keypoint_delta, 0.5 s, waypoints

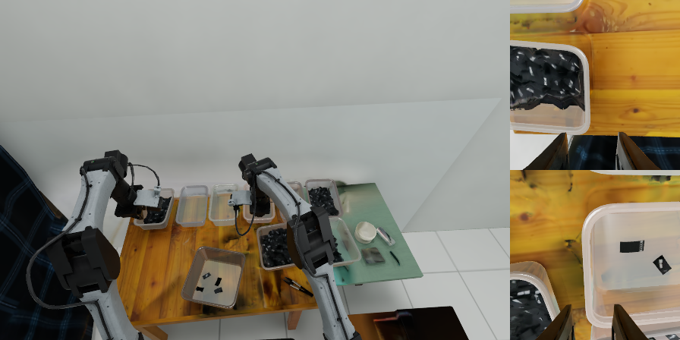R -10 789 524, -3 100 9, -2 -9 100, 27. L -403 725 486, 6 99 11, 5 11 -99, 32. Camera 887, -2 74 68, 100 3 0

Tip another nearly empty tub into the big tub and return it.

R501551505492499506492499497 L500501500501501494500501503
